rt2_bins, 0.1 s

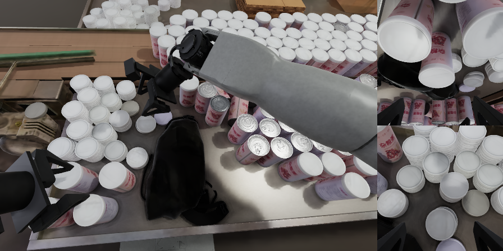R 544 24 149, -13 69 -71, 98 18 0, 73. L 328 147 179, 23 -34 -91, 83 56 0, 74. Camera 259 -60 550, 45 -9 -89, -8 -100 6

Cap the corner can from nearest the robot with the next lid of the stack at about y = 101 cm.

0 128 128 128 128 128 128 47 126 135 132 128 128 128 45
